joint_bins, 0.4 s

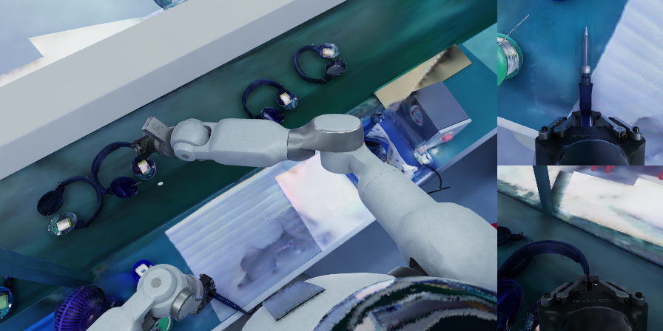R joints -10 82 -52 59 66 -25 11, 683 140 71, 59 50 -63, 64 -77 0, 3. L joints 40 -29 43 -128 -147 -9 -69, 186 125 20, -8 -20 -98, 54 -83 12, 16. Camera 108 56 1008, 34 -19 -92, -49 -87 0

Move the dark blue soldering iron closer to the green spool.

128 128 128 128 128 128 128 0 126 129 126 124 126 127 125 0
